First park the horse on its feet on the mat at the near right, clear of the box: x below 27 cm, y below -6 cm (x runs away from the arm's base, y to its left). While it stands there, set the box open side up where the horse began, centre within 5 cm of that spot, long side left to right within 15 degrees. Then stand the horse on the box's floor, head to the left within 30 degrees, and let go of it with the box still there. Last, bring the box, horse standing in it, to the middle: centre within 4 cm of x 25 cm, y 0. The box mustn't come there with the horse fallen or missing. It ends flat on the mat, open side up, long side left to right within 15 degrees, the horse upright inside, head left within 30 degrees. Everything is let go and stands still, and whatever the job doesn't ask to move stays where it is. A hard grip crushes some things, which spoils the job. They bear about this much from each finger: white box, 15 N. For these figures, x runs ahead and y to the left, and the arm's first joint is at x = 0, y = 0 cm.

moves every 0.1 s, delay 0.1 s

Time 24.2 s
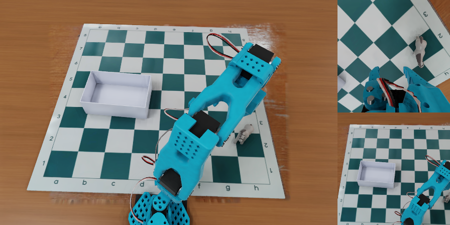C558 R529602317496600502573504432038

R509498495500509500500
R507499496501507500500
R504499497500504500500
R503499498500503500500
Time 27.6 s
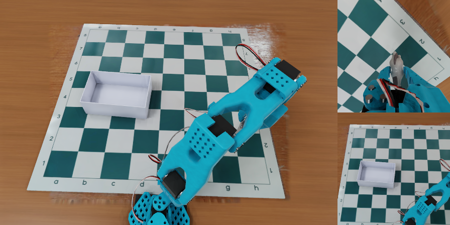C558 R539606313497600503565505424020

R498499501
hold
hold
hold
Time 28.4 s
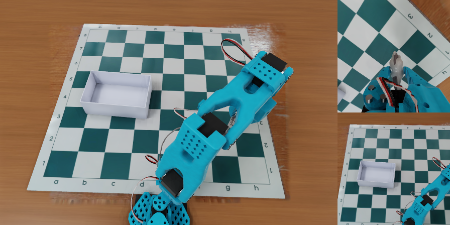C558 R533604316497600503561504421020

R472495509500506500500
R472496509499506500500
R473496508499506500500
R474496507499506500500
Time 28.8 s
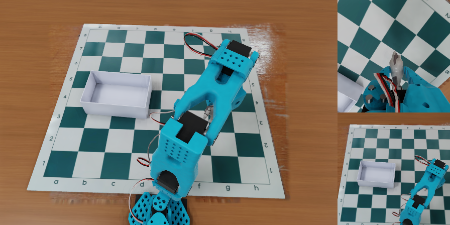C558 R521602320498600503553504415020

R475496507499507500500
R475496507499506500500
R475497507499506500500
R475497508499506500500
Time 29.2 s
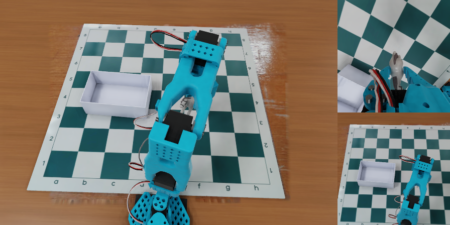C558 R510600323498600503544503410020

R474498508499506500500
R474498510500506500500
R474500509499506500500
R474500510500506500500
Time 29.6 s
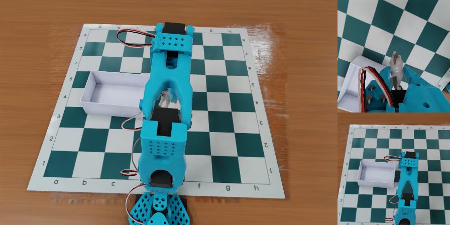C558 R498599327499600503534503406020

R472500510500506500500
R471501510500506500500
R469501511502506500500
R467500512504506501500
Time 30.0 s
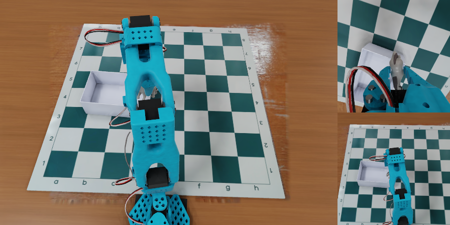C558 R487599331499600503526503403020

R467501512506506502500
R467503513506506503500
R479503509504504502500
R487507505501504501500
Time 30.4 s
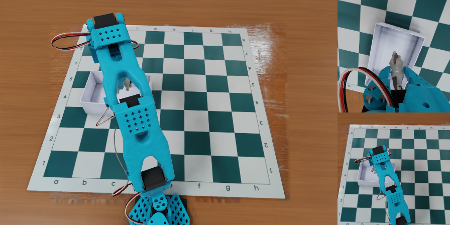C558 R473600335497599511517511402020

R488512505499506501500
R489514504498506500500
R494511502498506500500
R497510502498506500500
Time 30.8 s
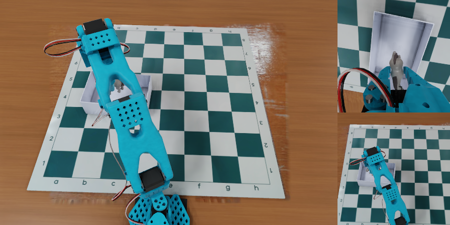C558 R469604337497599510509510401020

R497511503499507500500
R498511502498507500500
R499512501498506500500
R499511501498505500500
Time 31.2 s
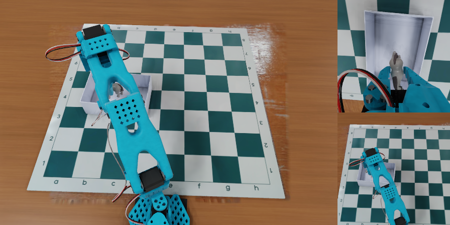C558 R468608337498600507499507400020

R500510500498504499500
R500509499498503499500
R500508500499501500508
R500509500
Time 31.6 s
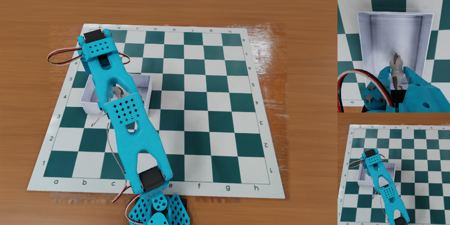C558 R468611337499600505493505400020

R500509499498500499500
R500506500
R500503501500500500514
R500502500
